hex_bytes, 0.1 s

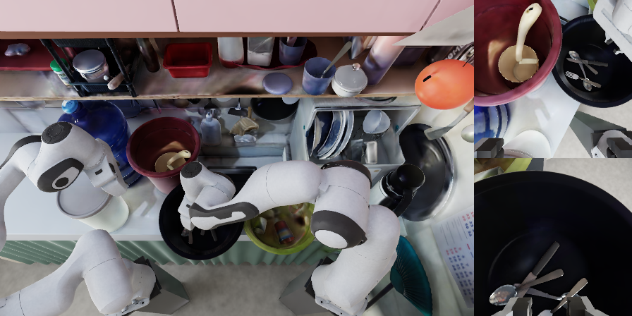R -124 1043 367, 6 99 -15, -51 -10 -86, 26. L -388 827 424, 18 98 10, 50 0 -87, 78. Camera 1233, 0 86 51, 100 0 0

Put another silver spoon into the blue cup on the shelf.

7F681183C81B7FA711984800800800800800800000
